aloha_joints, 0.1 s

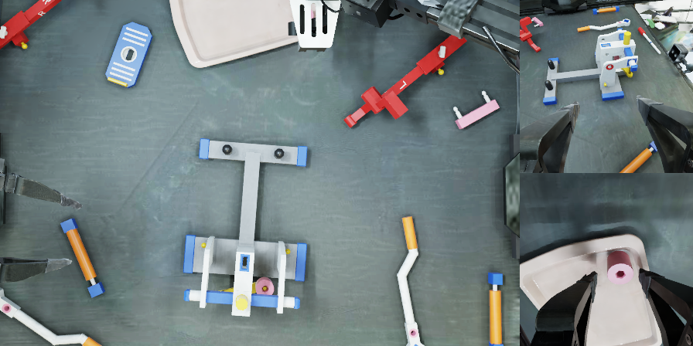R joints -35 31 -5 0 63 147, 268 -68 30, 2 0 -100, -100 0 -2, 41. L joints -14 -62 74 19 12 -21, -45 224 187, -16 -91 -39, -98 17 1, 58. Camera 3 6 871, 3 -2 -100, 0 -100 2
[-0.244, -1.081, 1.291, 0.329, 0.202, -0.361, 0.99, -0.610, 0.536, -0.096, -0.007, 1.105, 2.560, 0.68]

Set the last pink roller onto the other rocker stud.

[-0.244, -1.081, 1.291, 0.329, 0.202, -0.361, 1.00, -0.606, 0.536, -0.084, -0.010, 1.105, 2.562, 0.70]
